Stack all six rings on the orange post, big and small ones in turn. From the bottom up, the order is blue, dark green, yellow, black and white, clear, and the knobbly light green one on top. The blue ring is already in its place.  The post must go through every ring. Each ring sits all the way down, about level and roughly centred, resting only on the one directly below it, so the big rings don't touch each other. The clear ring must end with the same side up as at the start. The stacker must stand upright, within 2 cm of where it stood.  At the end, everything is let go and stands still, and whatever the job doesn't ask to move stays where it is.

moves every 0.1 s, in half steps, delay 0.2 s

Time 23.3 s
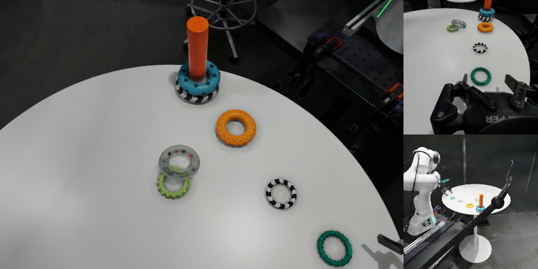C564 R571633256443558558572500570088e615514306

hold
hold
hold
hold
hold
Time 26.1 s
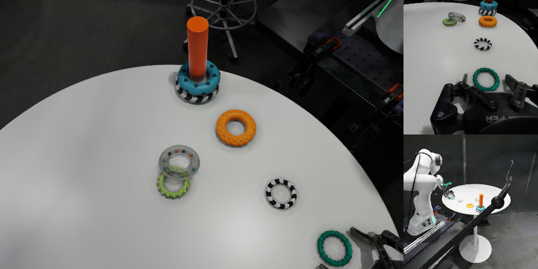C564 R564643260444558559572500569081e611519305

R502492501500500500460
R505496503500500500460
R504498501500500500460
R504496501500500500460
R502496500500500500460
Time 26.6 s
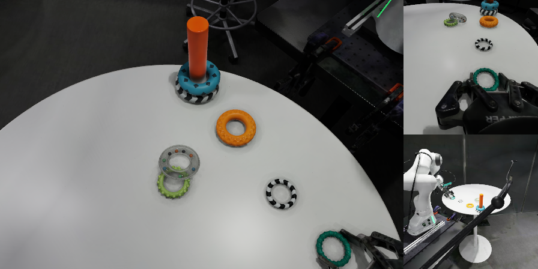C564 R564643261443558558572500570063e611518305

R502498500
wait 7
R502480501
R502458501
R490436517
R480420536502504500490
R466424560501508498490
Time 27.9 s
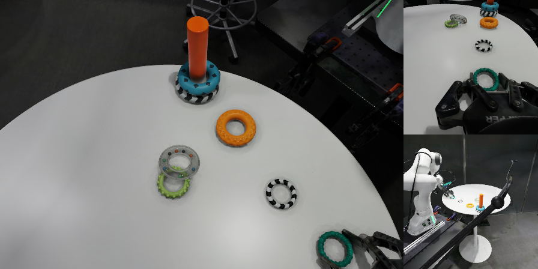C564 R564640260443558557571502570063e611515307

R458432577503510497490
R452444587503510495490
R467466566502506493490
R469470564500506492490
R466468562500504494490
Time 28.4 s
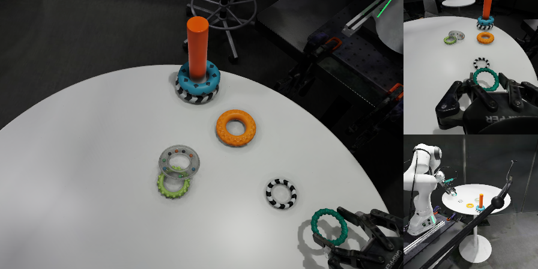C564 R555627272445557561575503566063e609504313

R460462568500504494490
R468468552500502494490
R464466555500502494490
R461462556500502494490
R454458563500504494490
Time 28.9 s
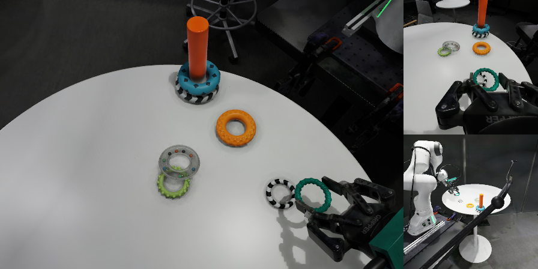C564 R549622283448557563579503562063e607496320

R462466547
R459464550
R458462552501500496490
R451458560501500496490
R458466546
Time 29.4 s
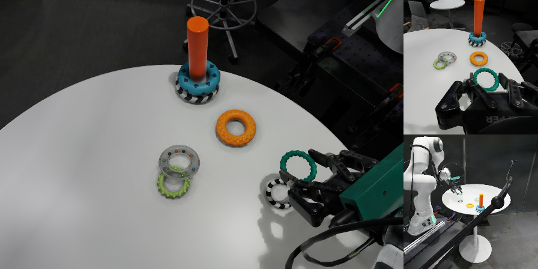C564 R542615294452558566582502557063e605490326

R452462547501498496490
R449460550501498498490
R443454558501500498490
R453464543
R452462545
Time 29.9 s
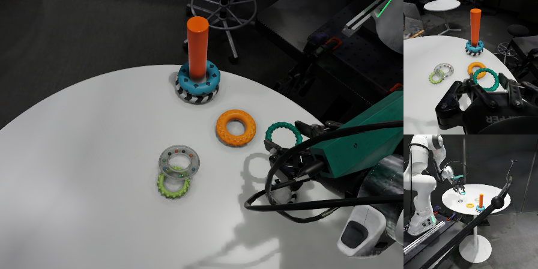C564 R536610304456558568584501554063e605485332

R448458548501496498490
R442454556501498498490
R451462544
R448460546501498498490
R447456549502498500490
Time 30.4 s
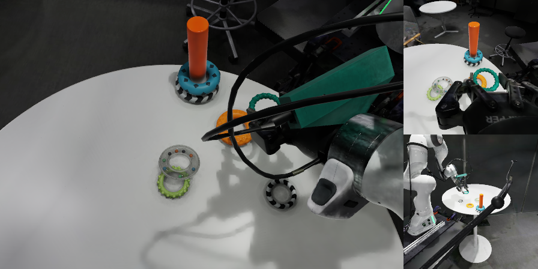C564 R528604316459559570587501550063e604480339

R440452557502498500490
R449460542
R447458545501498498490
R445456549
R438452557502498500490
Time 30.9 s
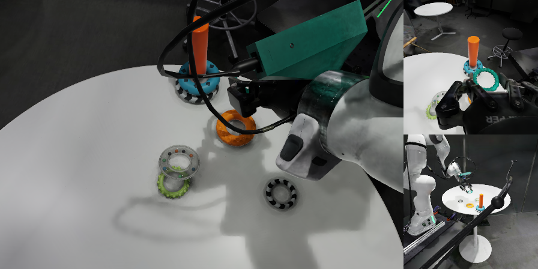C564 R522598325462559571588501547063e604477345

R447460545
R445464549502498500490
R441466552501498498490
R439468553502498500490
R436474556502498500490
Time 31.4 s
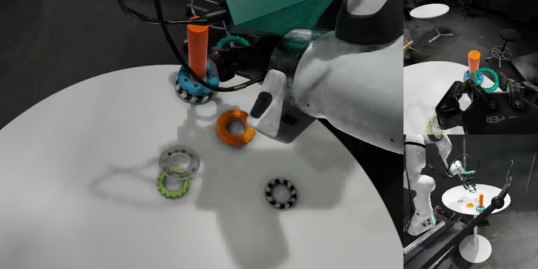C564 R514593337465559572590501543063e603475351

R439482553502498500490
R446488545
R452490537504496499490
R462490520504494499490
R465492515504494499490
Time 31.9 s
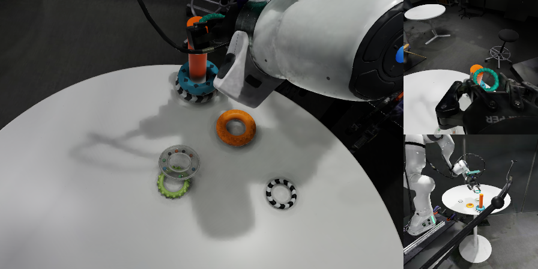C564 R508592347467560573592502540063e602474353

R464492511504494499490
R462494514506494499490
R462494514506494499490
R460496514506494499490
R460496512504494499490
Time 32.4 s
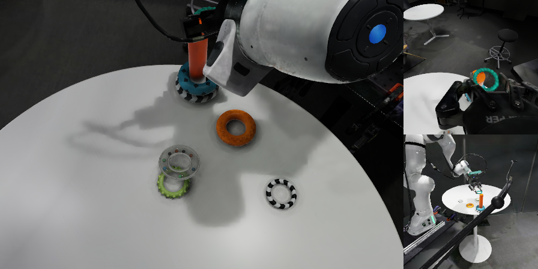C564 R506592350469560573592502538063e601474354

R460498512506494499490
R463498509506494499490
R466498505506492499490
R467498500506492500490
R468496498506492500490
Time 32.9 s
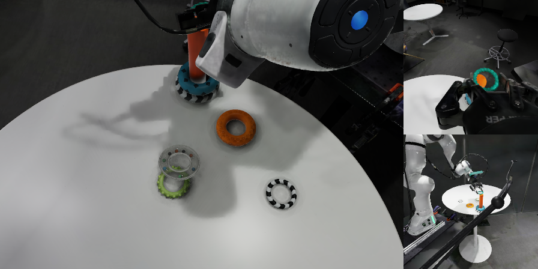C564 R504592352469561573593502538063e600474355

R470496497506492500490
R470496497506494499490
R474498496504494499490
R478498495
R484498494
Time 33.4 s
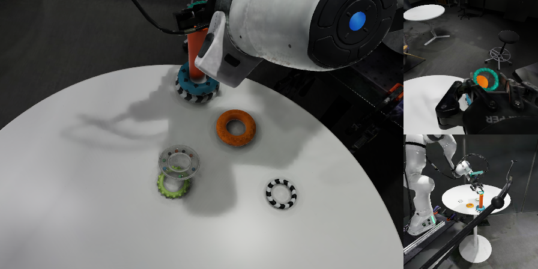C564 R502592353467559573592501540063e600475354

R492498494
R497498495
hold
hold
R505498503
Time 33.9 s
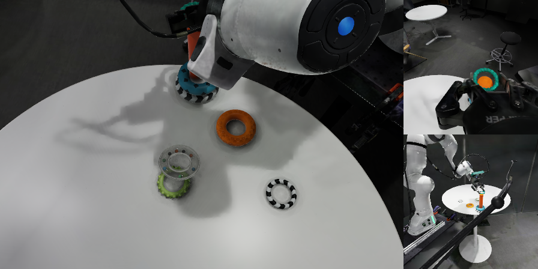C564 R500592352466559573591501542063e598475354

R505498503
R505498503
R505498503
R505498503
R505498503
R505498503
R504506501
R502512501
R502520501
R502526500
R500534500
R499538496
R495546495
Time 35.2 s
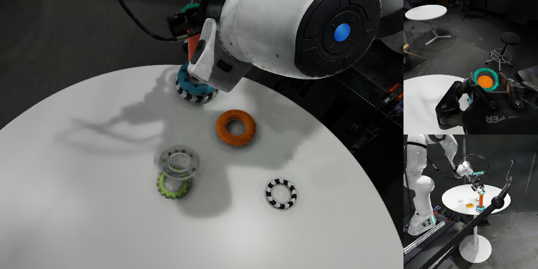C564 R500593352467559574591499541063e597476353

R492554492
R488564493
R485574491
R483580492
R483582492
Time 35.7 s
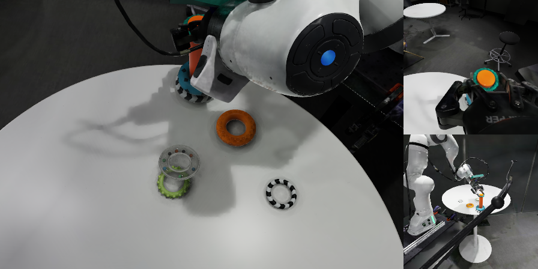C564 R501603353468559574591498541063e594480349

R483584492
R485584491
R485580491
R485572491
R483562492
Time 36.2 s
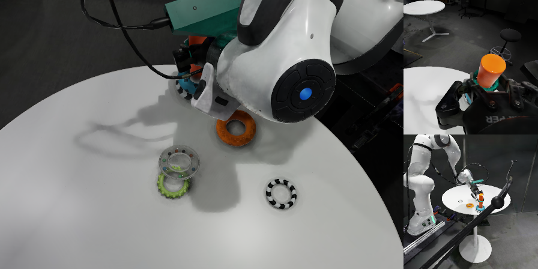C564 R501615353468559574591498541063e589485344

R486552493497500505490
R488544493497500505490
R488538493497500505490
R490534492495500505490
R488526495495500505490
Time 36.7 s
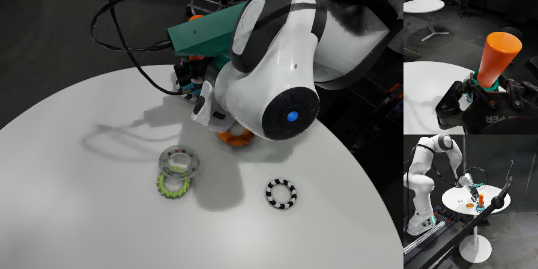C564 R501623353468558575591497541063e585490341

R490526494495500505490
R493526496495500505490
R493524496495500505490
R493522496497500505490
R493522496497500505490
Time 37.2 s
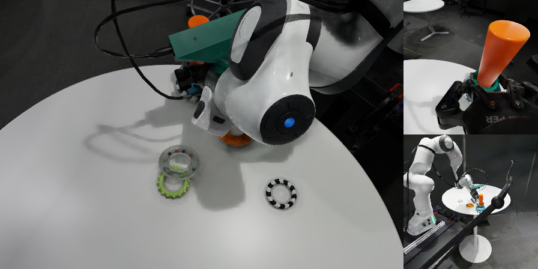C564 R501626353468558575591498541063e584492339

R493518496497500505490
R492516494495500505490
R490512494495500505490
R490512494495500505490
R490512494495500505526
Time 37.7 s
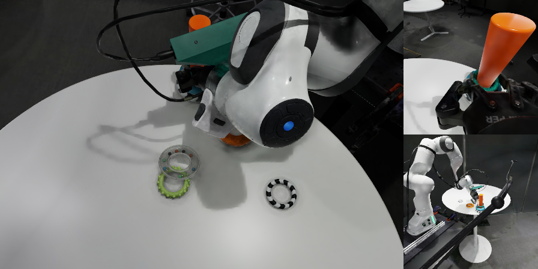C564 R502627353468558575591497541063e583493339

R491512496495500505526
R493510496497500505526
R495506497499500502519
R498504499498500500510
R498500499
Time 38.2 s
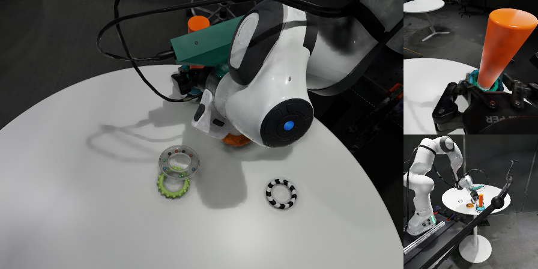C564 R501628352467559574591500541088e583493339

hold
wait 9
R510490483
R516480467
R533480442
R547478424
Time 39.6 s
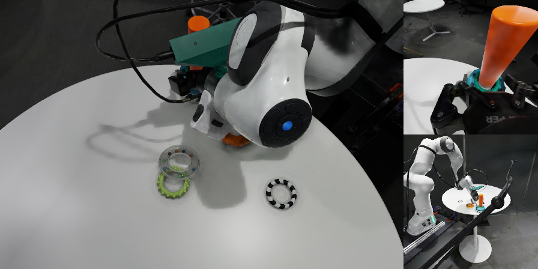C564 R501629351467559573591501541088e583493338

R544480439
R552490439504504501500
R556500438506506500500
R562510435504508501500
R549508450504508501500
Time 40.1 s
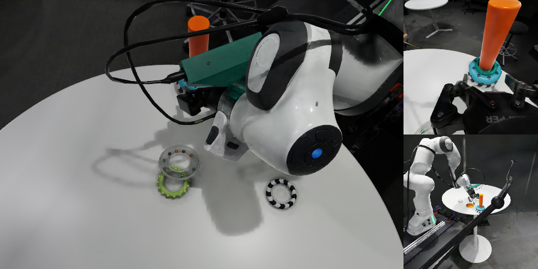C564 R506628338465561571590501544088e586493336

R548514446504508501500
R552520443506508500500
R557524434506508500500
R546520447507508502500
R548520446507508502500
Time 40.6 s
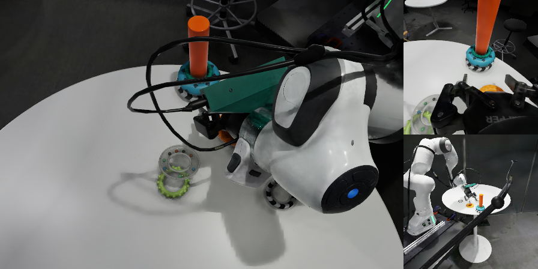C564 R515630327465561571590500544088e588494332

R545520451507508502500
R543518452504508501500
R542518456504508501500
R536514464504508501500
R532512471506508500500
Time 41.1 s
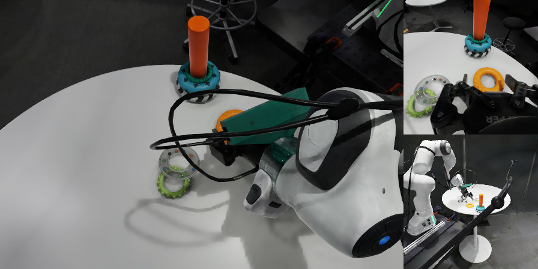C564 R521633316465561571590501544088e590498327

R529510478507508502500
R528508482507508502500
R527508485506508500500
R527508485506508500500
R527508485504508501500
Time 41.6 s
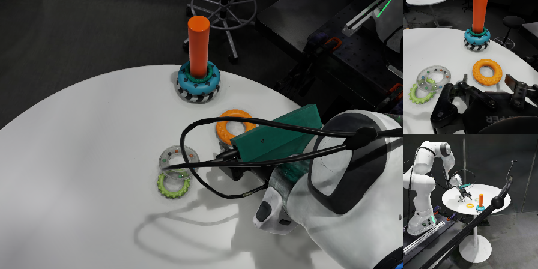C564 R524635312465561571590501544088e590500325

R527506485504508501500
R524504490506508500500
R521502495506508500500
R518502499506508500500
R519502501506508500500
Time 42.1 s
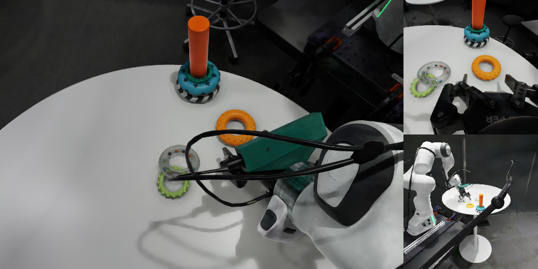C564 R525635309465561571590501544088e591501324

R519502501506508500500
R519502501506508500500
R515504500504506501500
R510504499
R502502500
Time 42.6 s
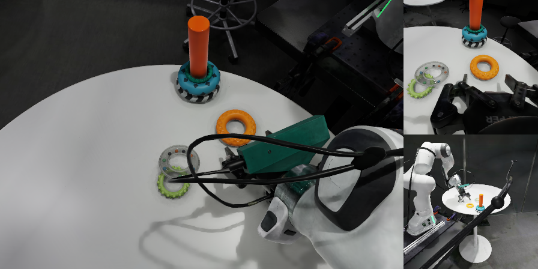C564 R527636310467560573591500541088e591502323

hold
R497498503
R497498503
R499498502
hold
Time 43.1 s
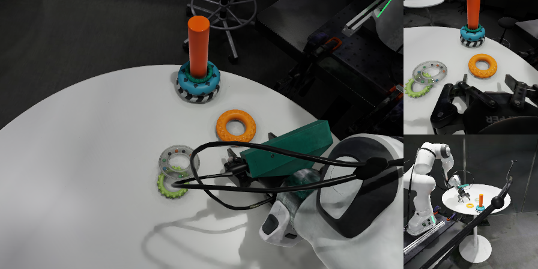C564 R528636309467559574591500540088e591503322

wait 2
R497510511
R491522523
R488532534
R487538538496498501500
R488536532
R489528528496496501500
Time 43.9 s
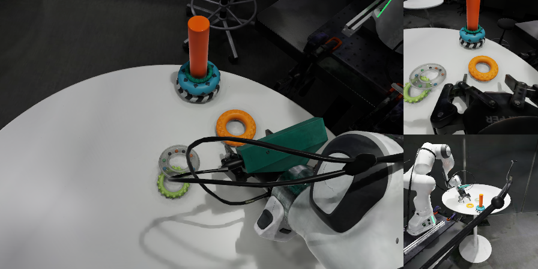C564 R526638313468558575592500539088e590504322

R486520524496494501500
R486514518496494501500
R486514518496494501500
R486512518496494501500
R486512518496494499500
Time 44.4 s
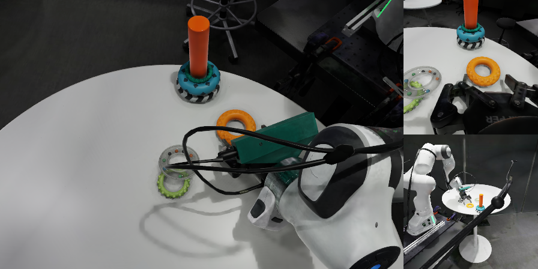C564 R525641317469558576592500538088e589505322

R484514519496494499500
R484512519496492499500
R486512518496492499500
R489512515496492499500
R490510511496494499500
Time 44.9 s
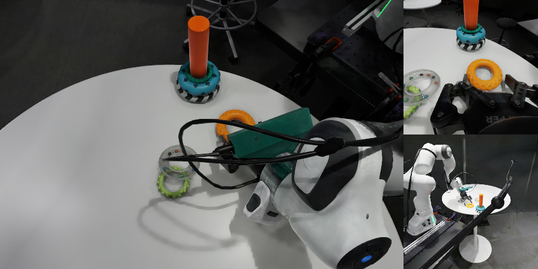C564 R524641319469558575592500538088e589505322

R491508506496494501500
R493506504496494501500
R493508504496494501500
R493508504496494501500
R495506505496494499500
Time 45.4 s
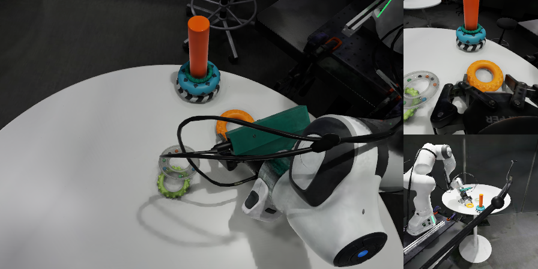C564 R523642320468558575592500539088e588505323

R499504504
hold
R504496499
R503492497
R503492497
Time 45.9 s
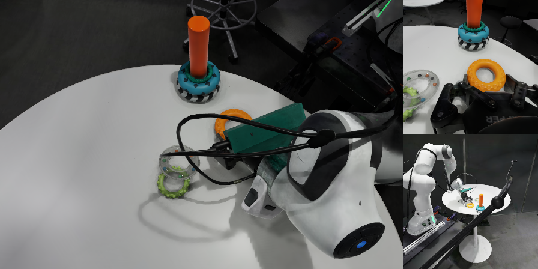C564 R523643321467559573591501541089e587504323

R502494500
R500496502
hold
hold
hold
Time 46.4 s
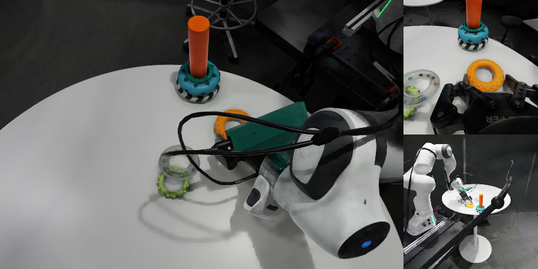C564 R523642321467559573591501541088e588504324

hold
R500502498500500500460
R500502498500500500460
R500502498500500500460
R500502498500500500460
R500502498500500500460
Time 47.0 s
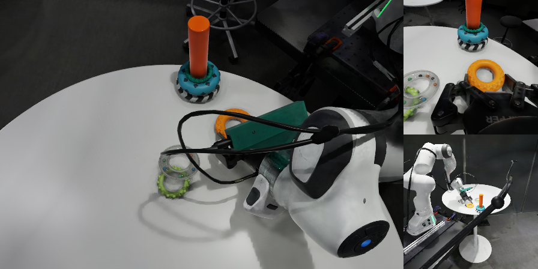C564 R523642321467559573591501541085e588503324

R500502498500500500460
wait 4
R500480498
R500458498
R495426505
R493398514
R488364532
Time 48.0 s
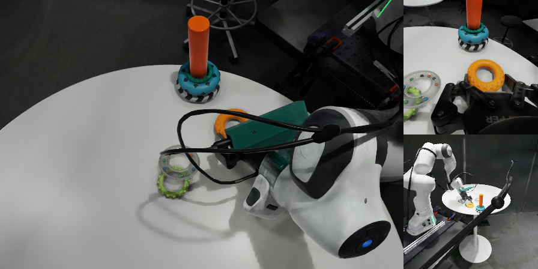C564 R522640320466560572591502541085e589501326

R483344548
R480330559
R480328565505500495490
R480328565505500495490
R482332565505498495490
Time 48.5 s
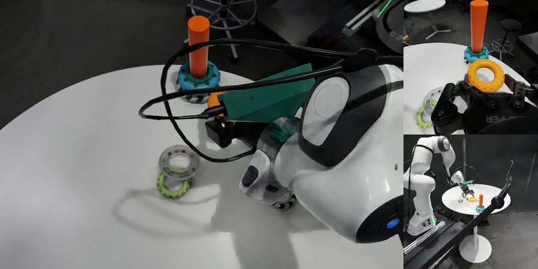C564 R517616324466560573591503540085e593489335

R477354570505498495490
R471378580503498495490
R468424583503498495490
R469460580505498495490
R472488567505498495490
